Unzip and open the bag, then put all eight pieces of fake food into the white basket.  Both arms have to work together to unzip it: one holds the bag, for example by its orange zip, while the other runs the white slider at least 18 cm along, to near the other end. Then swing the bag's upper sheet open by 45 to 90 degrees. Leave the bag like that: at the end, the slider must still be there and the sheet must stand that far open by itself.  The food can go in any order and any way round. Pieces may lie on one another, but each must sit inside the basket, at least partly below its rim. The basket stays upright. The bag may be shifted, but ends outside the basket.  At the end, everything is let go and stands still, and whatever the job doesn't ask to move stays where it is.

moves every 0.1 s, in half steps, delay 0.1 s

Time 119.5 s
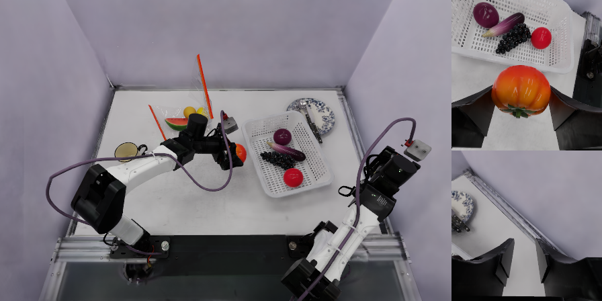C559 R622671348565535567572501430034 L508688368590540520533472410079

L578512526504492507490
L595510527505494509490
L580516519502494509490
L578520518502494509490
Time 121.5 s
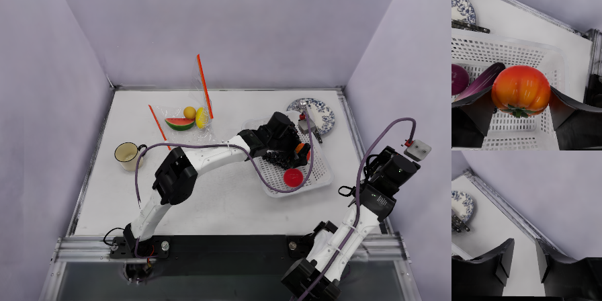C559 R622671348565535567572501430034 L566695371587547517530479407079

L539580507501494507490
L542572516503494503490
L543570517504494502490
L539562513506496500490
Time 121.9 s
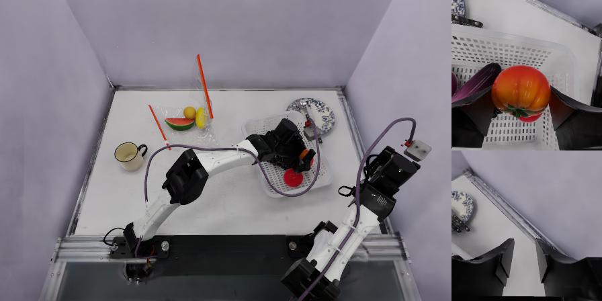C559 R622671348565535567572501430034 L569705371584551516531479407079

L536544510506496497490
L535532509507496496490
L531528510507496496490
L531532510507496496490
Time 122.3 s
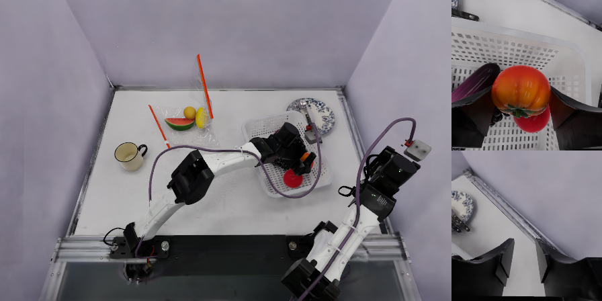C559 R622671348565535567572501430034 L570709371584552516531478407079

L529536511507496496490
L528536510506496497490
L527536508506496497490
L527536508506496497490
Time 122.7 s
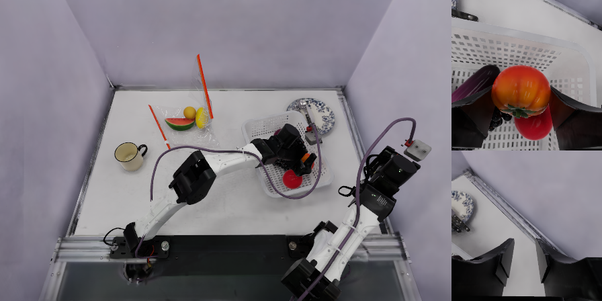C559 R622671348565535567572501430034 L571711372584551516531479407079

L525530507506496497514
L525526507506496497507
L524522505506496497507
L524518505506496497500
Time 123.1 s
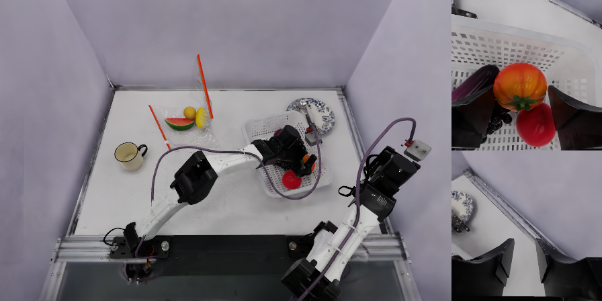C559 R622671348565535567572501430034 L572712372584551516531478407084

L521522505507496499500
L521524505507496499500
L517526504506496500500
L508522503
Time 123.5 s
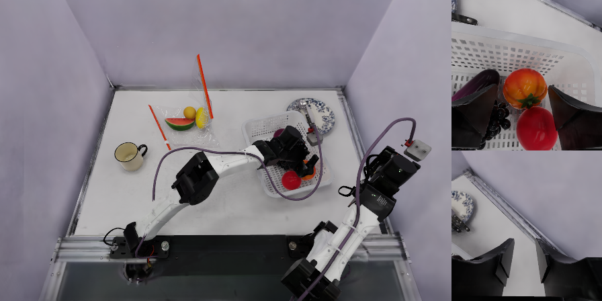C559 R622671348565535567572501430034 L574714372585550518531480407084

L503508506
L498496507
L497494506
L498496504
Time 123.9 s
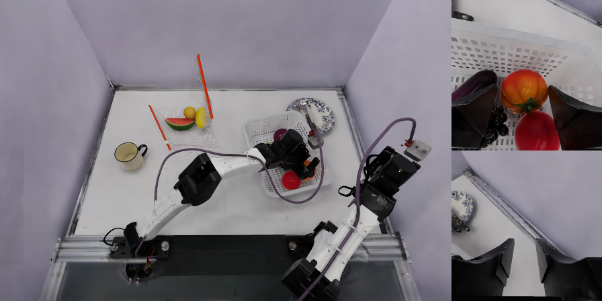C559 R622671348565535567572501430034 L575716372585550519532481407084

L499496501
L500496500
L500496500
L500496500
L500496500
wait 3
L487466495
L475432493
L448400491499498501500
L421368488500494503500
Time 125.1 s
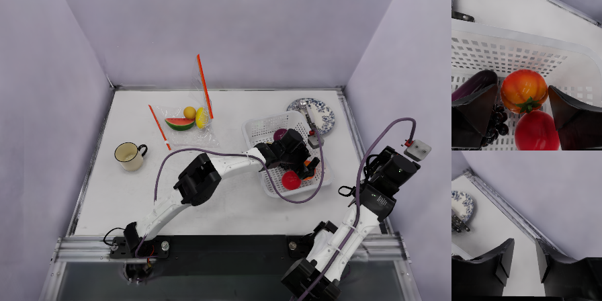C559 R622671348565535567572501430034 L574714372584551518532481407084

L429378494
L422396504503490500500
L415438508501488504500
L394484502497486514500
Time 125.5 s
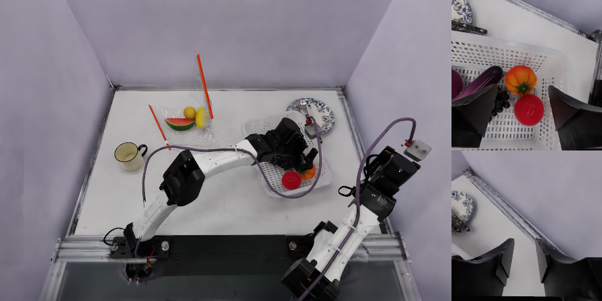C559 R622671348565535567572501430034 L565696370585549521534481408084

L415492505498488513500
L415480508501486510500
L411472506503486506500
L394478502502484509500
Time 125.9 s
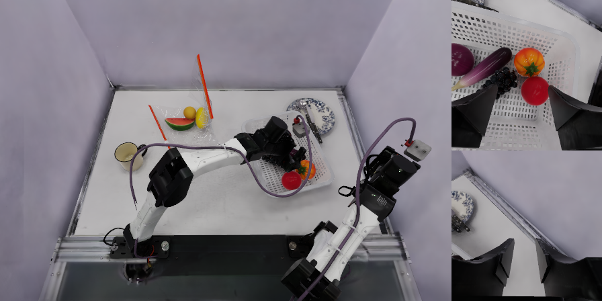C559 R622671348565535567572501430034 L554697370580555525540482410084

L416474506504486504500
L419470512504484502500
L415480508504484502500
L395494504503482506500
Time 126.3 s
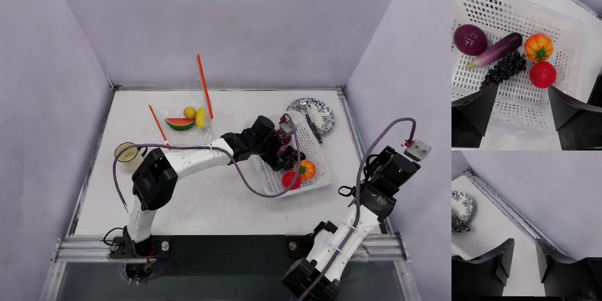C559 R622671348565535567572501430034 L542695370576557530547484413084

L418488508503484503500
L422478512503484500500
L419480509503482500500
L399494503500480503500
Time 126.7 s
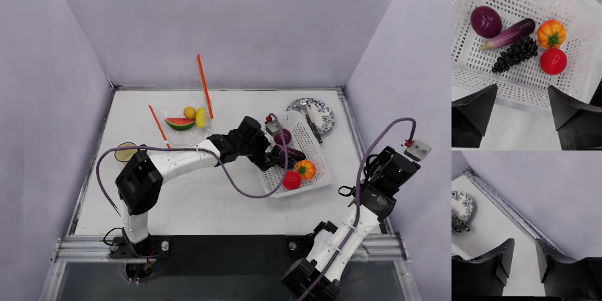C559 R622671348565535567572501430034 L530695371573559536553486416084

L418494502500484503500
L419490506500482500500
L416494503500482500500
L397506500497478503500
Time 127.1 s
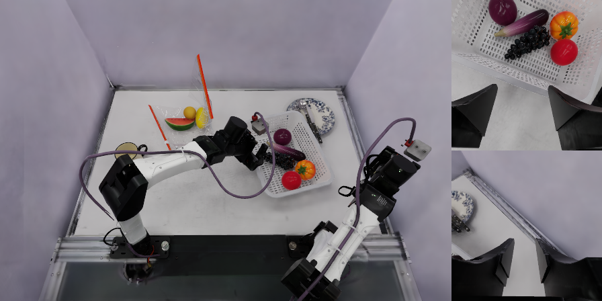C559 R622671348565535567572501430034 L519694372569560541559487420084

L418500502499482501500
L419494506499482501500
L416500503499482501500
L398514501496480504500
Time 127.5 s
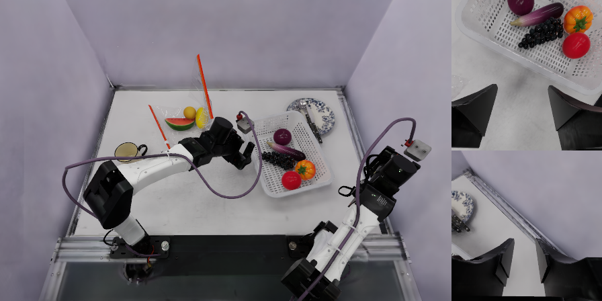C559 R622671348565535567572501430034 L507693373565559547565487426084

L415514499496484504500
L418508502496484504500
L415512502494484505500
L395522501493482507500
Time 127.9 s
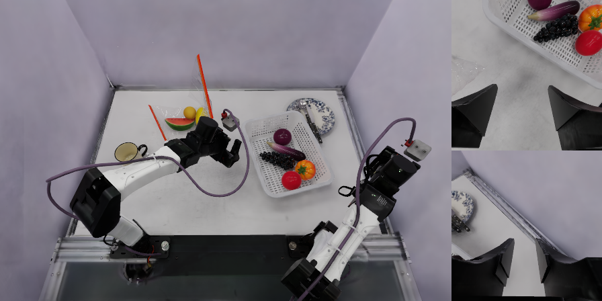C559 R622671348565535567572501430034 L497692375562559552571487431084

L414520495493486507500
L417518498493488507496
L419520501494490508500
L402526506493488510500
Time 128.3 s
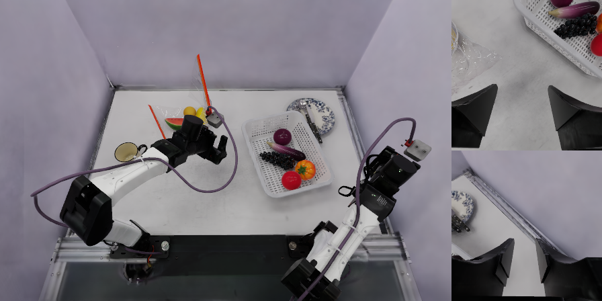C559 R622671348565535567572501430034 L484692378555560558578488439082

L418526499491490508500
L425524501493492507500
L430524504493494507500
L417528513490490507500
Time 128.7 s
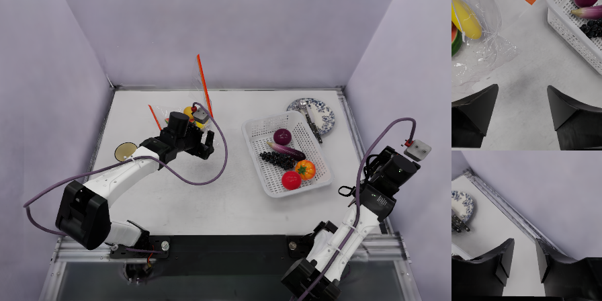C559 R622671348565535567572501430034 L473693383549561562583489446081

L430526507490492507500
L439526513490490504500
L445526523490488504500
L436528540489482502500
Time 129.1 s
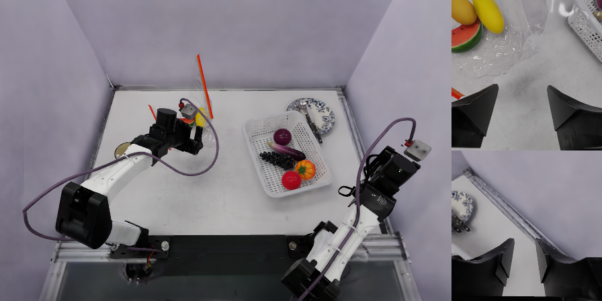C559 R622671348565535567572501430034 L463694387543563565588490453081

L448526534489484502500
L458524543490482501500
L467520549490476498500
L463520558492472497500
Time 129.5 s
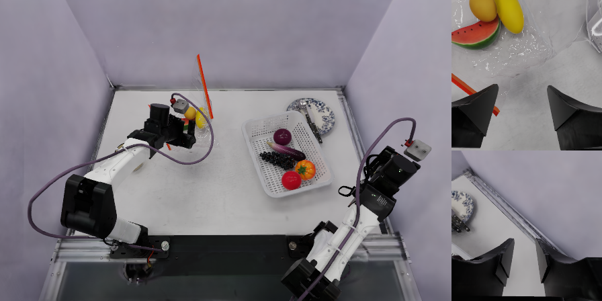C559 R622671348565535567572501430034 L456696395536565567592489462081

L462524570490462493495
L465524578492458491495
L476516568496464490500
L481516574499460487500
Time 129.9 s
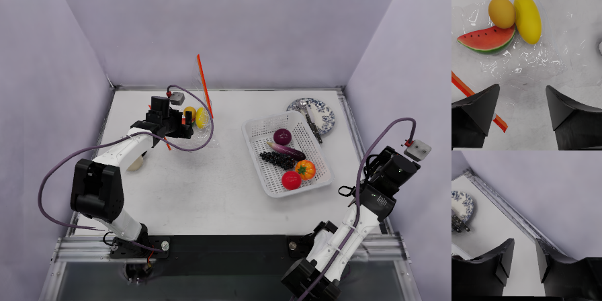C559 R622671348565535567572501430034 L452699406527567569596485477077

L482516578499456484500
L484514571499460487500
L487518577501458486500
L487522572501460486500
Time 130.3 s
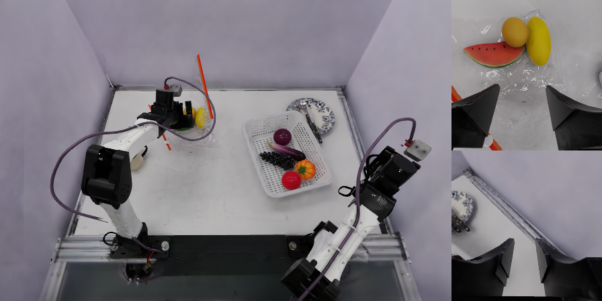C559 R622671348565535567572501430034 L451701417518566573598480494077

L488518570502462487500
L491522565502466487500
L492524551502472490500
L495522542503476492500
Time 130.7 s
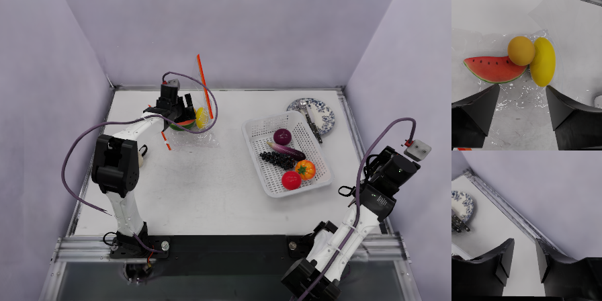C559 R622671348565535567572501430034 L451704427511565575596474508077

L497520535502480493500
L497516530503484494500
L497514527502486496500
L496512522502488496500
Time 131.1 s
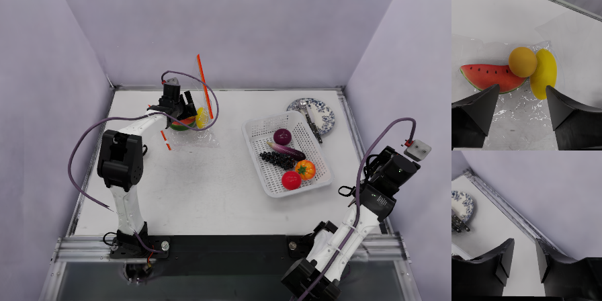C559 R622671348565535567572501430034 L451706431507564577595472514077

L498514521500490497500
L496516520500490497500
L496516517500490497500
L497516511500492500500
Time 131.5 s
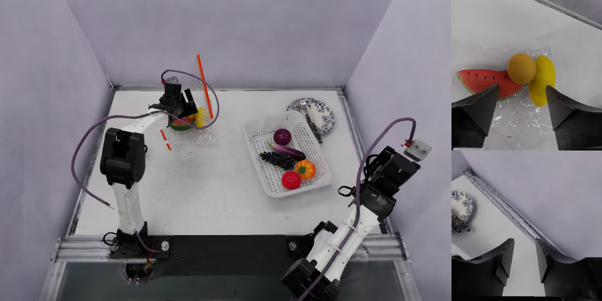C559 R622671348565535567572501430034 L451707434506563577594470517077

L495512507500494500500
L496508504
L496506504
L497508503
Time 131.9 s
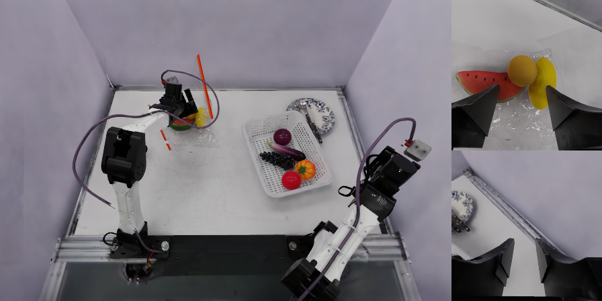C559 R622671348565535567572501430034 L451708435505563577594470518077

L497508503
L497508503
L497508500
L499506499
hold
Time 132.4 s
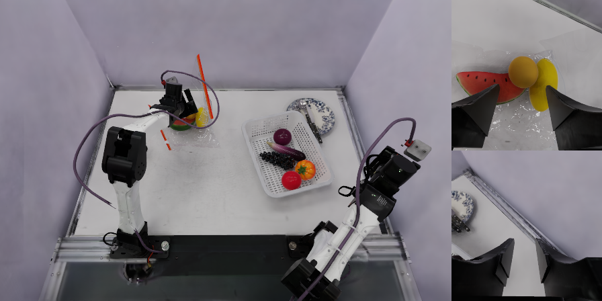C559 R622671348565535567572501430034 L450709435504563578593470520077

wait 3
L499508514
L501516531
L505534538
L511550533
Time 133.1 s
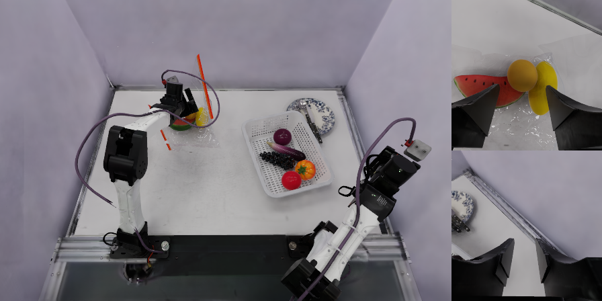C559 R622671348565535567572501430034 L451710438504563578593470520077

L512552519
L509540516
L508516515
L508510509
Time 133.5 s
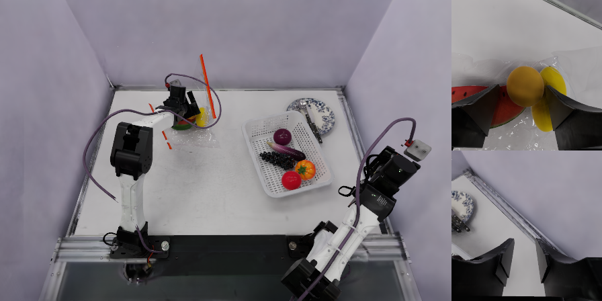C559 R622671348565535567572501430034 L451718441503563577593470521077

L507510505500500500489
L507508502499502499489
L506508500497502500491
L507504499
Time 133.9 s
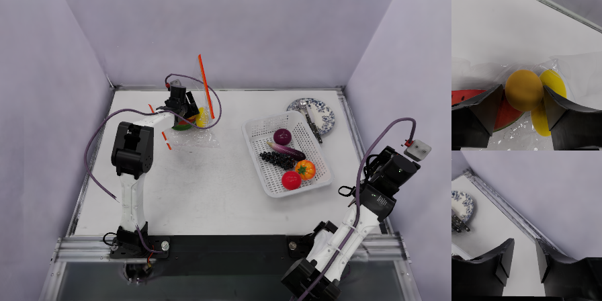C559 R622671348565535567572501430034 L451718442503562578593470521067

L507504499
L507504499
L506504497497502500460
L507504496497502500460
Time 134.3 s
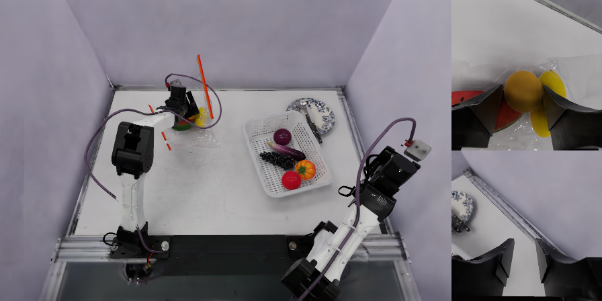C559 R622671348565535567572501430034 L451718442503562578593470521056

L505504493497502500460
L503504494497502500460
L500504494497502500460
L495468480
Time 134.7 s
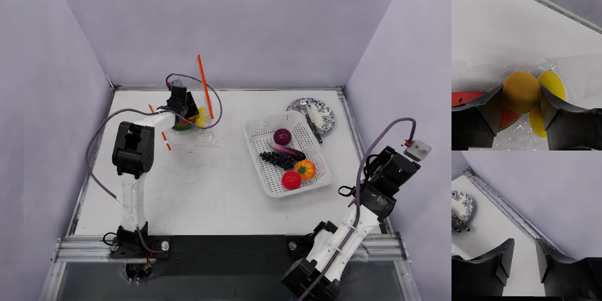C559 R622671348565535567572501430034 L452718442503562578593470520056

L487432465
L480398451
L471364442
L469342442506500500490
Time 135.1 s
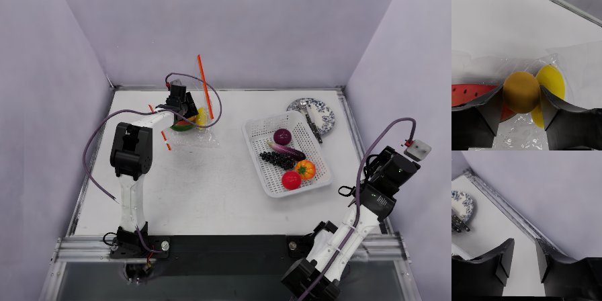C559 R622671348565535567572501430034 L452712438504566575593471521056

L469342442507500499490
L471394456
L474438472
L478468488
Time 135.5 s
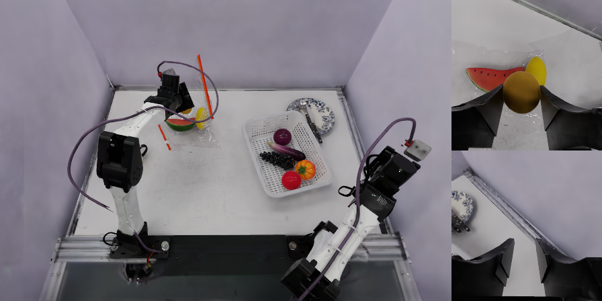C559 R622671348565535567572501430034 L450696432505564577593469519056

L479478495
L480472499
L480470502507498502490
L483470502507498502490
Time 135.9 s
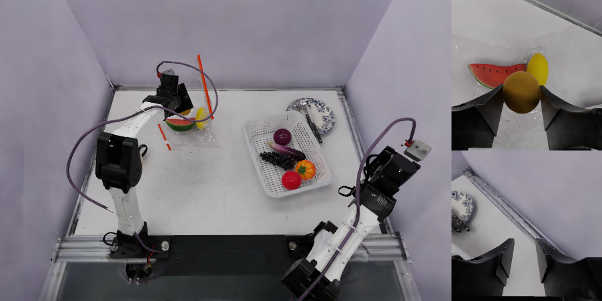C559 R622671348565535567572501430034 L449696430505566575593470520056

L489470502507498502490
L496472501507500502490
L500482500
L500492503
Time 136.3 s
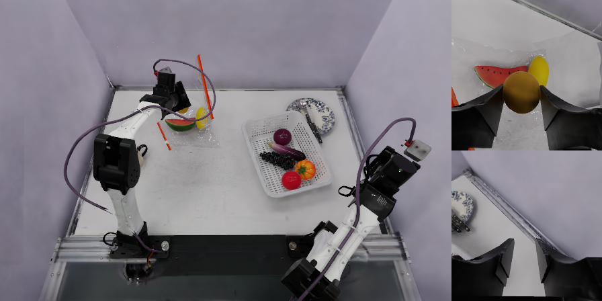C559 R622671348565535567572501430034 L448692430504563577593470519056

hold
L500506503
L500506503
L500504503
L500504503
L501506501
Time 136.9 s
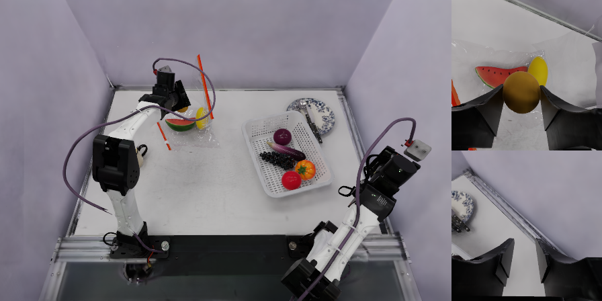C559 R622671348565535567572501430034 L447692430504563578593470519056

L503504503
L503504503
L503504503
L503504503
L507508472500504500490
L511512444501506501490
L511518414503510503490
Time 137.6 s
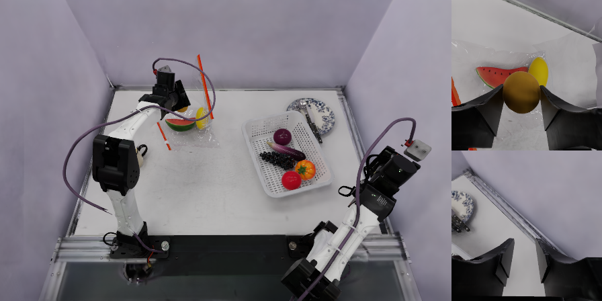C559 R622671348565535567572501430034 L447694429503564577594471520056

L512502427504508502490
L517482433511510500490
L517482436513510502490
L514504414508512503490
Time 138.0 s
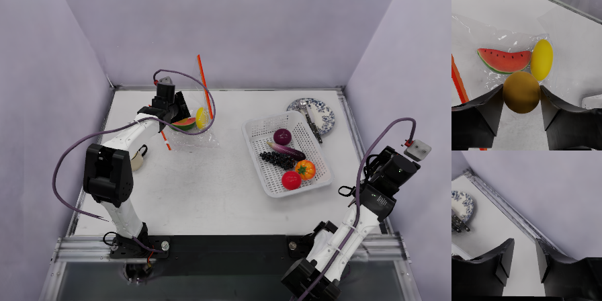C559 R622671348565535567572501430034 L448695418506563577594472516056

L510506431506510503490
L513502434507510505490
L516502431508510503490
L519512412507510505490
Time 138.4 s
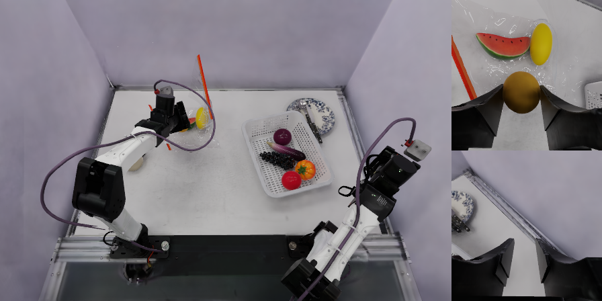C559 R622671348565535567572501430034 L450695406508561579596473511056

L516508429504508504490
L520502436506508503490
L525504436507508505490
L533520415503508506490
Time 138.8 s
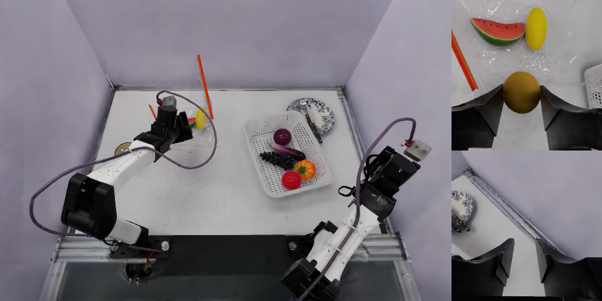C559 R622671348565535567572501430034 L454695395512559580597474505056

L527516432501506504490
L536506445503504503490
L543508452503500503490
L558516442500500503490
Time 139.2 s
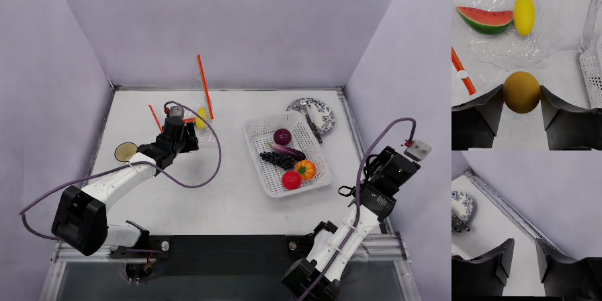C559 R622671348565535567572501430034 L461694387515556581597477498056

L543518450
L543512464499496501490
L544510474497492503490
L563508474498492504490
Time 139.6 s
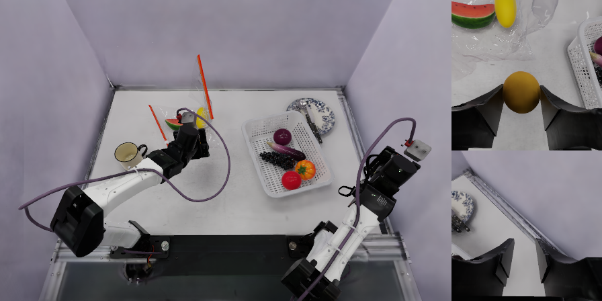C559 R622671348565535567572501430034 L471693381517554582597477494056

L555510480496496504490
L553510492496494504490
L548510499496492504490
L568506503497492506490
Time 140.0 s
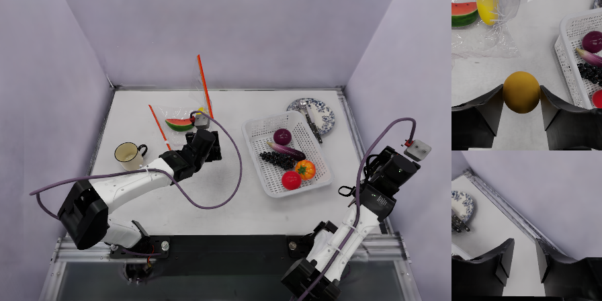C559 R622671348565535567572501430034 L482691379518553583597478493056

L555512495497494506490
L554514500495494507490
L549514506495492507490
L566510513495494507490
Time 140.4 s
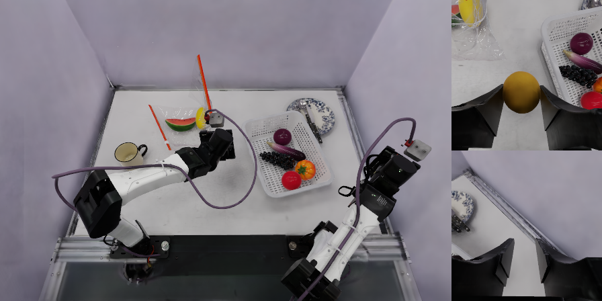C559 R622671348565535567572501430034 L494690380519552583597478492056

L549516506495494507490
L551520502495496507490
L549520506497494508490
L567514514497494508490
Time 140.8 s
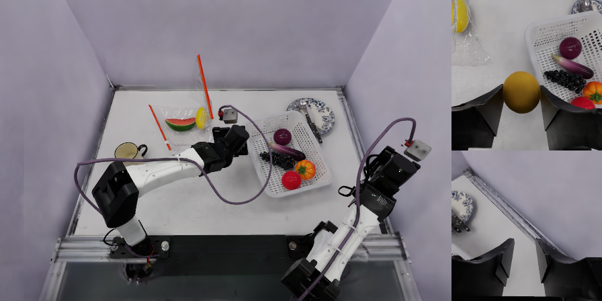C559 R622671348565535567572501430034 L505688383519552584597478492056

L552518507497496508490
L551524505495496510490
L548526505495496510490
L567522511497496508490
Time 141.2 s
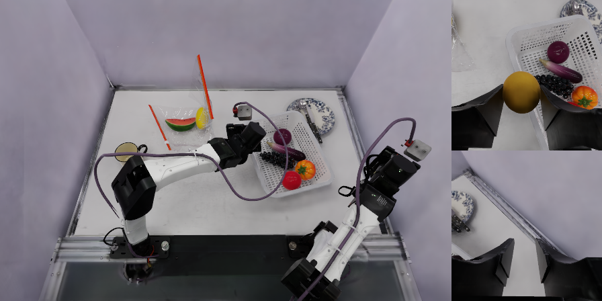C559 R622671348565535567572501430034 L515687385520551584597478490056

L551528505495496510490
L550536501494496511490
L549540504495496513490
L566536510497494511490
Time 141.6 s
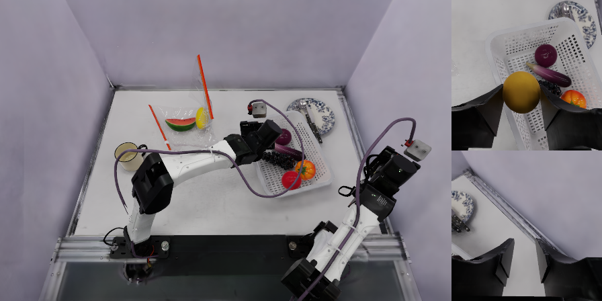C559 R622671348565535567572501430034 L528687388520550584597478490056

L547540503497496511490
L541560503495496513490
L534572507495496515490
L549576521497494511490
